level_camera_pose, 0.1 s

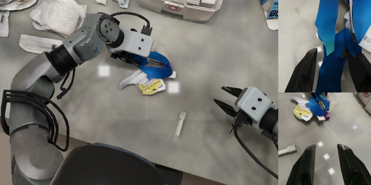R 180 603 40, -66 59 47, 58 0 81, 28. L -18 693 159, 48 86 -17, -34 0 -94, 40. Camera 714, -2 100 8, 100 2 0
R545651260434559547558500581028 L495673290548586483466500406040

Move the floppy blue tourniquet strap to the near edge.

R545651260434558547558500581028 L496675289547586483466500406039
